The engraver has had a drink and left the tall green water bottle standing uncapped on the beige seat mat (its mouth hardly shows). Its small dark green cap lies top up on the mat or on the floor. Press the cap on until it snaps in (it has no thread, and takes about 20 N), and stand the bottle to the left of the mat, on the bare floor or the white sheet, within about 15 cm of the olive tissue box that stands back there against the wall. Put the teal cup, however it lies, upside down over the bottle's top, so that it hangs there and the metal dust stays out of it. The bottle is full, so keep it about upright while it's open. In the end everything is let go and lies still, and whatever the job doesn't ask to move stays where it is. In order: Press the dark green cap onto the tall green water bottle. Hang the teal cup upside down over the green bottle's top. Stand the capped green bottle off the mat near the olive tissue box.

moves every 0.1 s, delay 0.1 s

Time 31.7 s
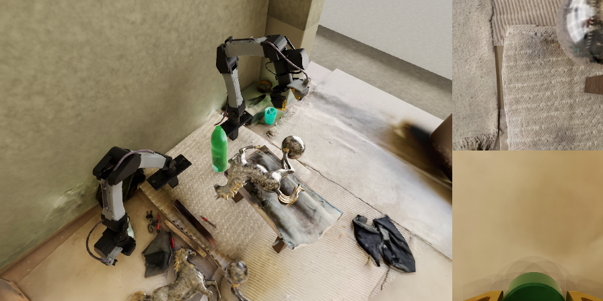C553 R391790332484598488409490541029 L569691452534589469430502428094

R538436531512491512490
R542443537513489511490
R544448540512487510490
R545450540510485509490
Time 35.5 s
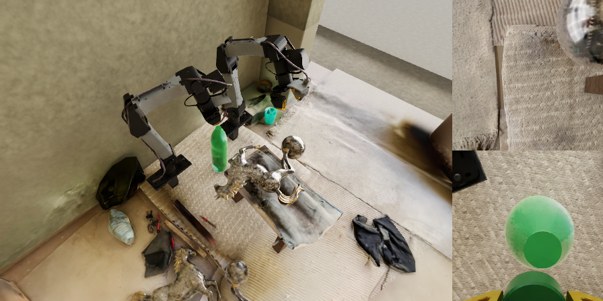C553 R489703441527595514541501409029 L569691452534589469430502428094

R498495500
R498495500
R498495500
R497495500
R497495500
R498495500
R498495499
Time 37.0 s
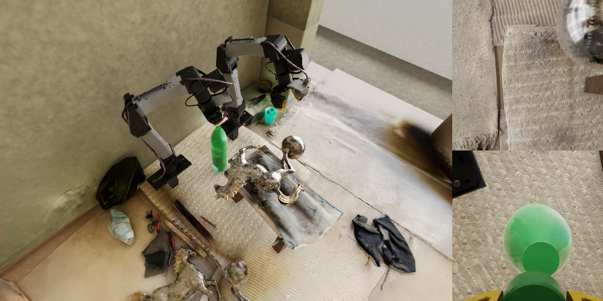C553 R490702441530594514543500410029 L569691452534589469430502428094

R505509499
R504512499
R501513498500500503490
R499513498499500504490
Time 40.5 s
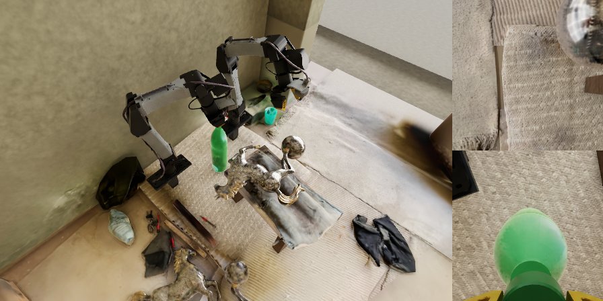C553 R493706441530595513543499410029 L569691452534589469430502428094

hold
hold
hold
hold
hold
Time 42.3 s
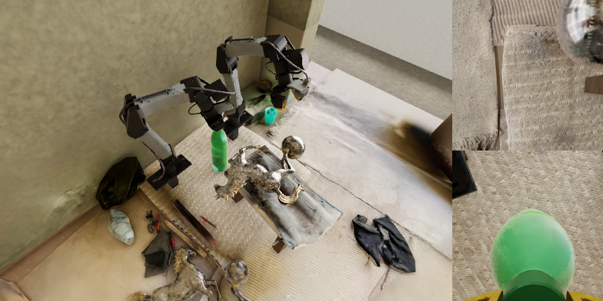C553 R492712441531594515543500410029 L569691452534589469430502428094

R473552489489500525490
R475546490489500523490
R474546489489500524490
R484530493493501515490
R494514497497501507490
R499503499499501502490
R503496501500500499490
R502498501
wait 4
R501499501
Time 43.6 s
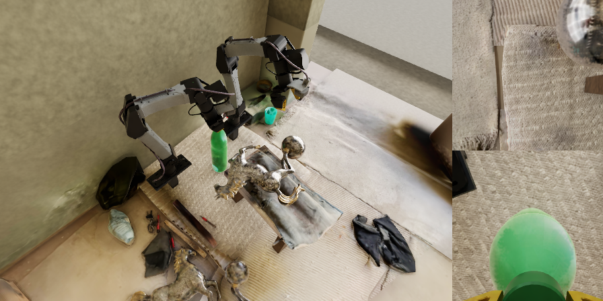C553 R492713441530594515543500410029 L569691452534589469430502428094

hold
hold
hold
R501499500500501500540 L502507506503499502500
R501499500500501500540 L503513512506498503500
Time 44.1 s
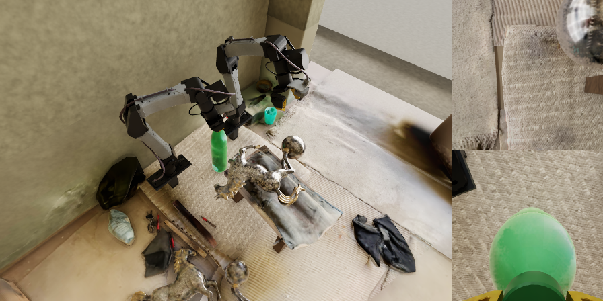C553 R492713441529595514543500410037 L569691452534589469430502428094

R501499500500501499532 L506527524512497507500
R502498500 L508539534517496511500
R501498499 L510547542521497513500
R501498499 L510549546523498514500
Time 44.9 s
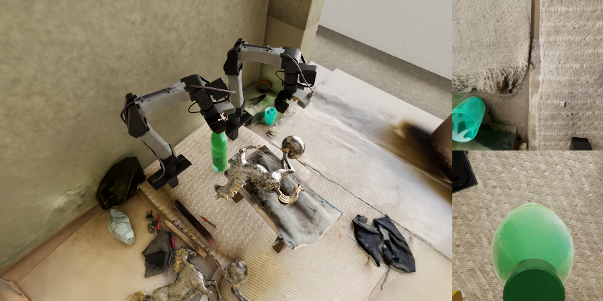C553 R492708441530594515543501410069 L574717475508600504437508423094

R513469494518521492507 L505548551518502517500
R519470489523529491507 L506547550516503516500
R526469484527534489507 L505547550515504516500
R530469481528536489500 L504547550513504516500
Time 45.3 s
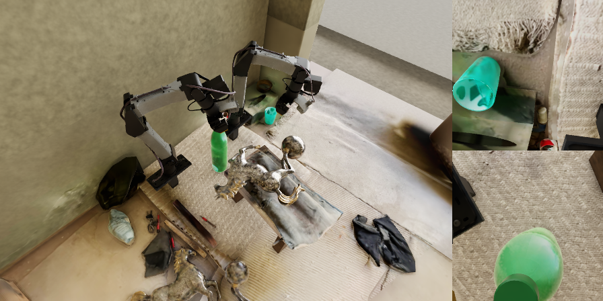C553 R498701437541589521523512403076 L576731489492598517437509423094

R533472478529536490506 L501548550512505516500
R534474476530536491500 L499548550511505515500
R536476473532534491506 L497548549509506515500
R538478471534533491500 L495548547508506515500
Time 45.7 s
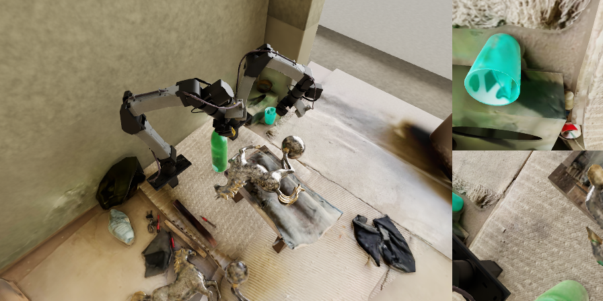C553 R513691426565573522485541410085 L579749506477593528435507424094

R540482468536530491507 L492547542506506514500
R542489467538528493505 L489545537505507514500
R544492465541523493500 L489535528504507512500
R546492463543520492500 L489527521502506510500
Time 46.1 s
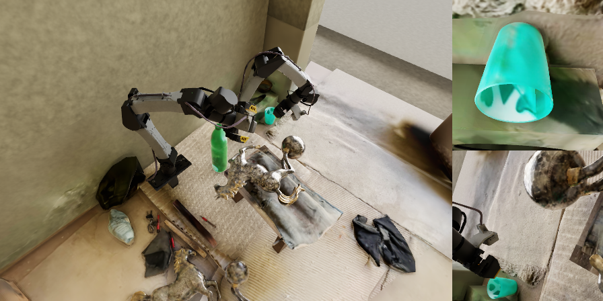C553 R527682413582554519471568433092 L578763516468589533433503426094

R544492463542515491500 L491515513502505507500
R541494465541510491500 L493508508501503505500
R530499475534505494500 L495504505501503503500
R521504484528502497500 L495504504501502503500
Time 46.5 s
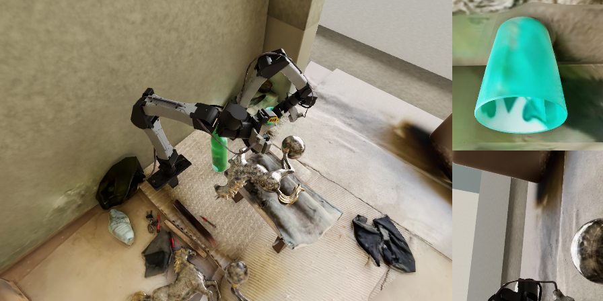C553 R545675396594528519478593471092 L576767519465587535431501428094

R510506495519499500500 L495504504501502503500
R503507500512499501500 L495503504501501503500
R500507502507499501500 L495503504501501503500
R500507502504499501500 L495504504501501503500
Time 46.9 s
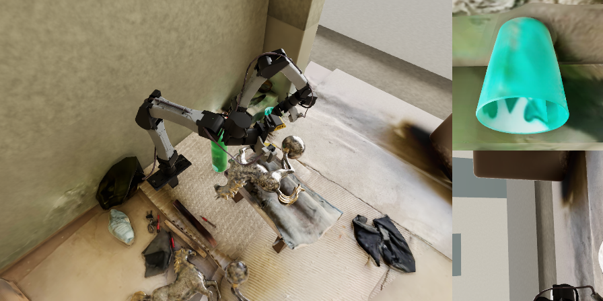C553 R547675395595524522479597484092 L577767519465587535430501428094

R499508501503499501500 L496504504
R499508501 L495504504
R500508500 L496504504
R500508500 L496503504
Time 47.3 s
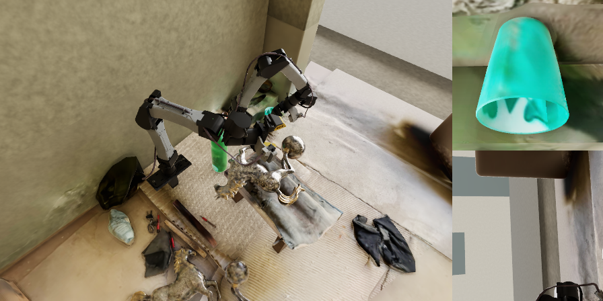C553 R547675395594524523479597486092 L576767519465587535430501428094

R500508500 L496503504
R500508500 L496503504
R499508500 L496503504
R499508500 L496503504
R499506500 L496503504
R499504500 L496503504
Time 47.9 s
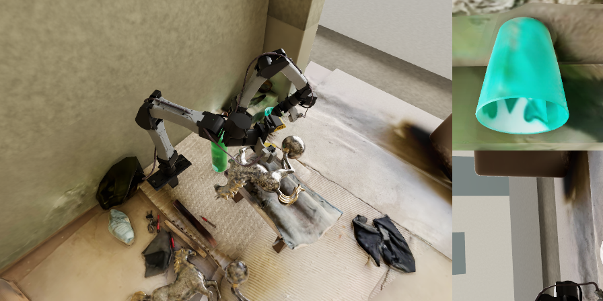C553 R547676395594524523479597486092 L576767519465587535430501429094

R499504500 L496503503
R499503500 L497503502
L498502501
hold
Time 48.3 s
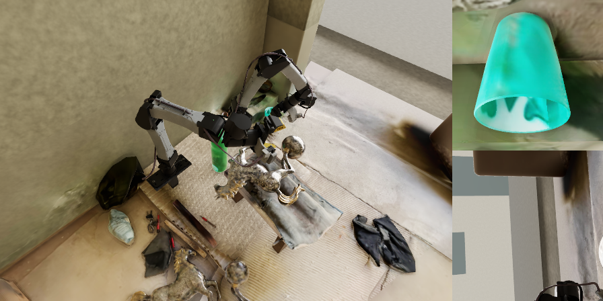C553 R547676395594524523479597487092 L576768520464586536430500429094

hold
hold
hold
hold
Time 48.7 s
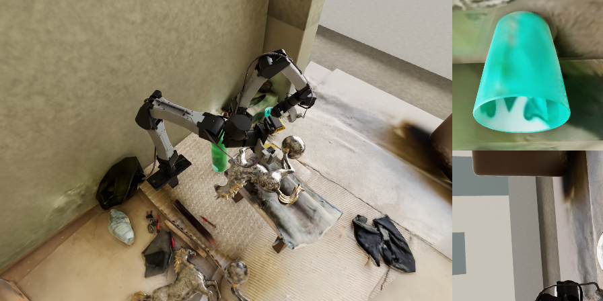C553 R547677395594524524478597487092 L575768520463586536430500429094

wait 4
L500505502
L501511504
L498519507
L495523510
L490524512
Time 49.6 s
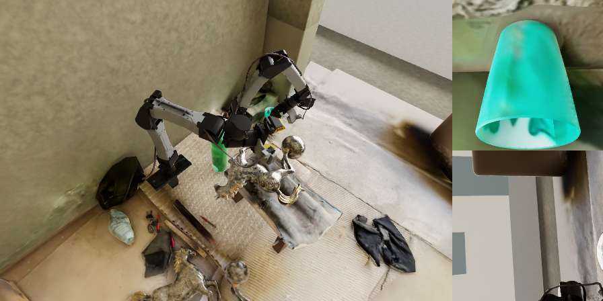C553 R547677395594524524478597487092 L576773522464586536430501429094

L489521512
L491514508
L492510507
L494509507
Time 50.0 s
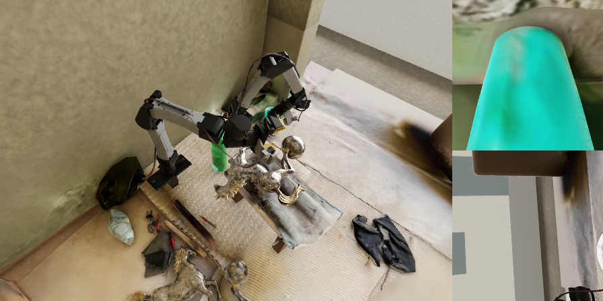C553 R547677395594524524478597487092 L572780525463586535430500428094

L493508507
L494507506
L495505504
L496505504
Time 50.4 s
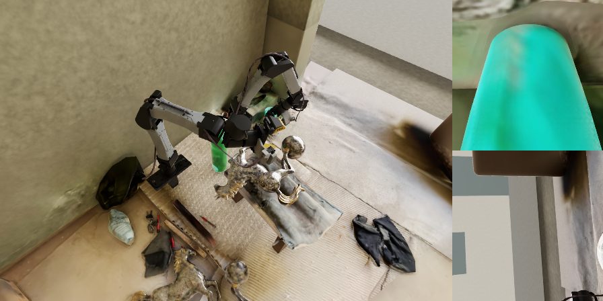C553 R547677395594524524478597487092 L570783528463586535430500429094

L496505504
L495505505
L496504504
L498502502
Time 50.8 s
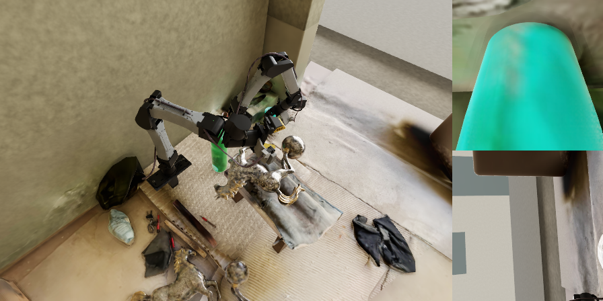C553 R547677395594524524478597487092 L569785529463586535430500429094

hold
hold
hold
L501500500500500499460
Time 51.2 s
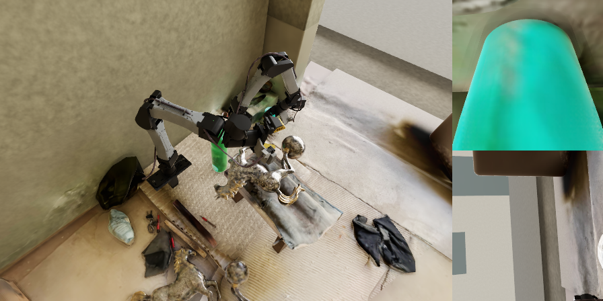C553 R547677395594524524478597487092 L568785529463586535430499429094

L501500500500500499460
L500499500500500500460
L500499500500500500460
L500499500500500500460
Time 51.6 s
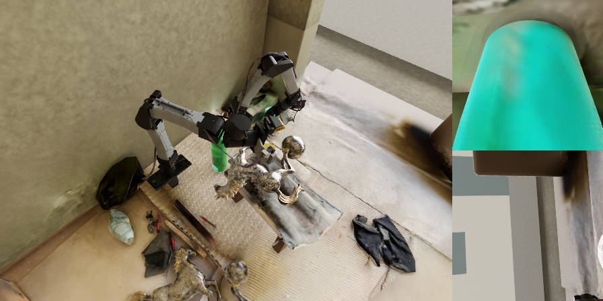C553 R547677395594524524478597487092 L568785529463586536430500429071

L500499500500500500460
L500489500500500499490
L501479500500499498490
L504460492498498494490
L510441485497497488490
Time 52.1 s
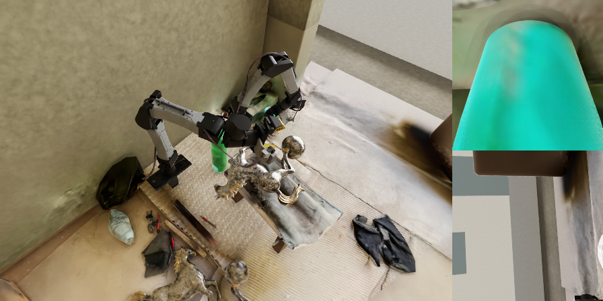C553 R547677395594524524478597487092 L567783529462585535430498429071

L517430472494495480490
L519428460490492475490
L519431447486490472490
L520433441482488471490
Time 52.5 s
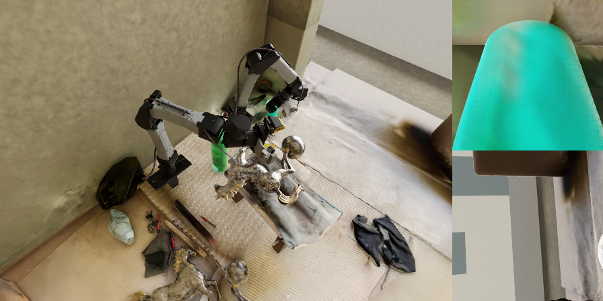C553 R547677395594524524479597487092 L568762523473591530432504427071

L521434436479487469490
L522433434476487468490
L520431431473488468490
L517429429470489469490
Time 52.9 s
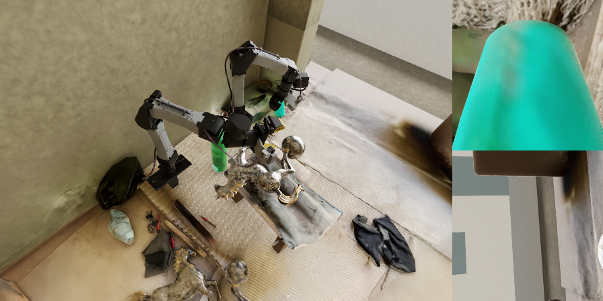C553 R547677395594524524479597487092 L571743506497599513440509420071

L514429427467492471490
L510428425464494473490
L505427423462498477490
L501425422460500479490
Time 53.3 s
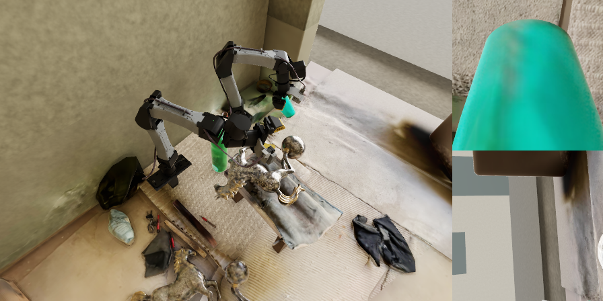C553 R547677395594524524479597487092 L574723484527595483447500415071

L499425421459504482490
L494424420458508485490
L488426419458513491490
L483428418458517495490
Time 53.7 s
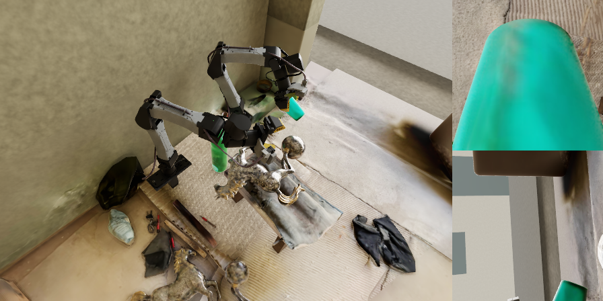C553 R547677395594524524479597487092 L576708465539580455442484420071

L476433416459521501490
L470437415461525506490
L465446414465528513490
L462453415469531518490
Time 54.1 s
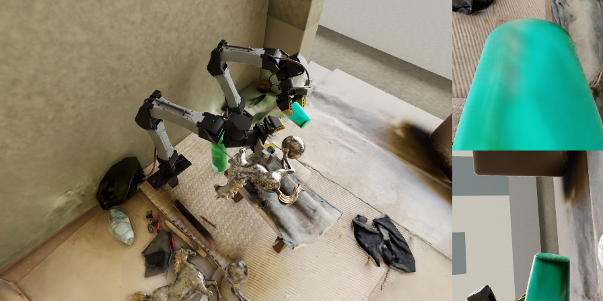C553 R547677395594524524479597487092 L573693436525555420425458448071

L461460423474530520490
L461462431477529519490
L464465449482524515490
L468467463486520512490
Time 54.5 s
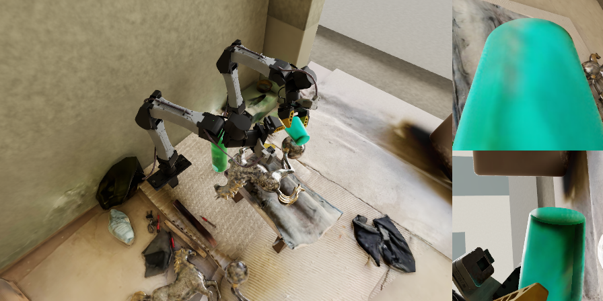C553 R547677395594524524479597487092 L567690414498540409424440475071

L476469480490513508490
L482471490491509504490
L485473495493507502490
L486475497494506500490
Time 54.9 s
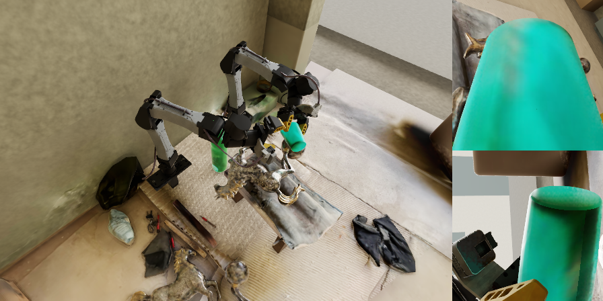C553 R547677395594524524479597487092 L563688407487534407428432485071

L486476497494506500490
L487476497494506499490
L487476497494506499490
L487476497494506499490
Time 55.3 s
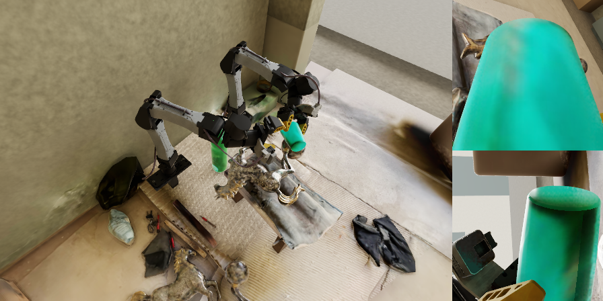C553 R547677395594524524479597487092 L563688407486534407429431486071

L487476497494506499490
L487477497494506499490
L487477497494506499490
L487477497494506499490
L487477497494506499490
L487477497494506499490
L489479498495505499490
L493485500497503499490
L496491501
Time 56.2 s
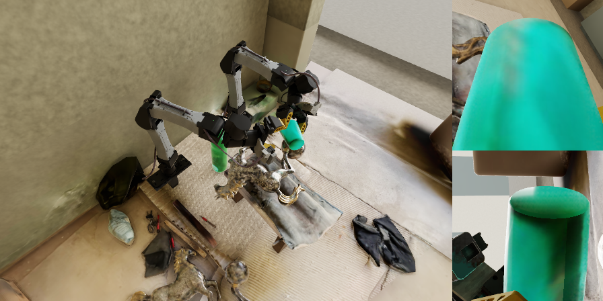C553 R547677395594524524479597487092 L561683406482530406428431492071

L497494501
L497496501
L497496501
L497496501
L498496501
L498496501
L498496501
L498496501
L498496501
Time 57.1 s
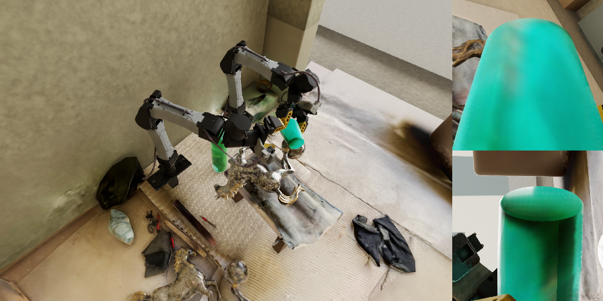C553 R547677395594524524479597487092 L560683406481529406428431493071

L498497501
L497498501
L498498501
L498498501
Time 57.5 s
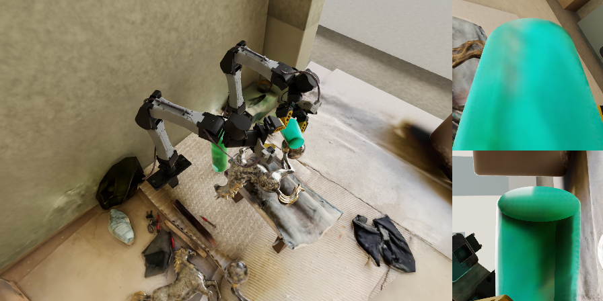C553 R547677395594524524479597487092 L560682406481529406428431493071

L498498501
L498498501
L498498501
L498498501
L499498501
L499498501
L499498501
R507502501 L499498501
R513505502 L499498501
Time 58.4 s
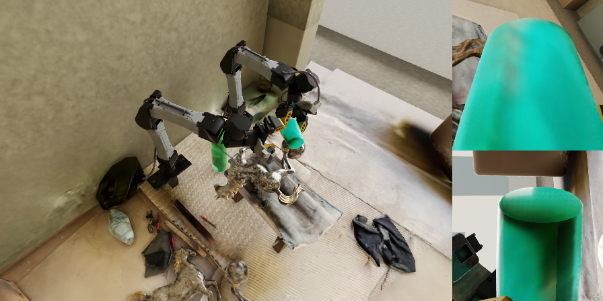C553 R547677395594524524479597487092 L560683406481530406428431493071

R522508503 L499498501
R529514503 L499498501
R528513504501501503500 L499498501
R526506503 L499498501
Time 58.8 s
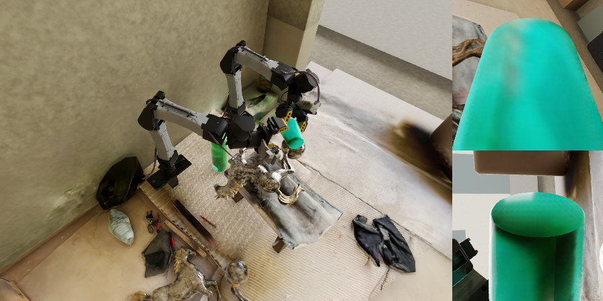C553 R552681396594525525478597487092 L560682406481529406428431493071

R523498502
R522498502
R521501502
R519502501
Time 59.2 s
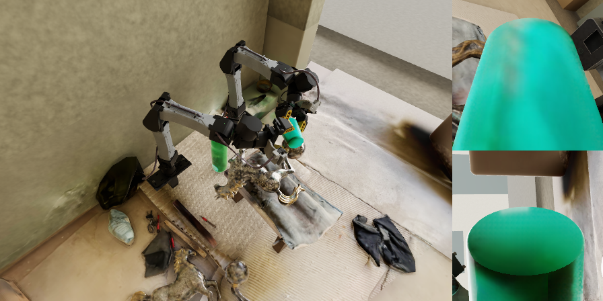C553 R556681397594524524478597487092 L560682406481529406428431493071

R517501502
R517499502
R517499502
R517500502
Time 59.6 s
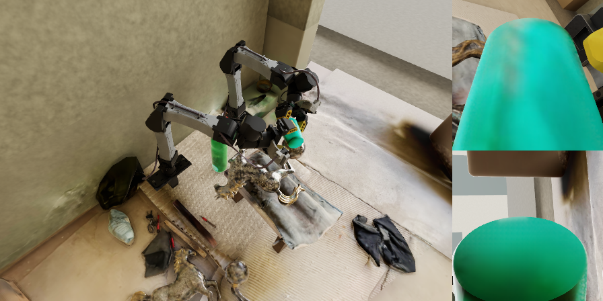C553 R559682398594525524478597487092 L560682406481529406428431493071

R514500501
R512500501
R510498501
R510498501
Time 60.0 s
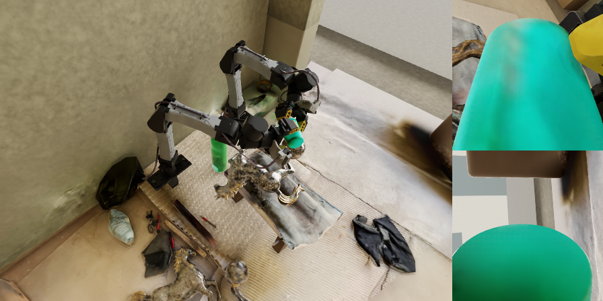C553 R561682398594525524478597487092 L560682406481529406428431493071

R510498501
R510498501
R510499501
R510499501
R510499501
R510500501
R510499501
R510500501
R510499501
R513499501
R516499502
R515500502501501500486
R512500502501501500486
R510499501501501500493
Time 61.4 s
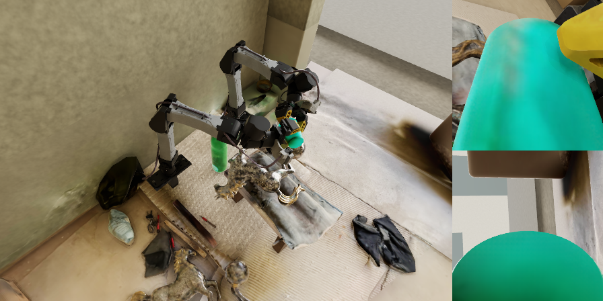C553 R562682398594525524478597487082 L560682406481529406428431493071

R510499501
R510499501
R510499501
R510499501501501500460
R510499501501501500460
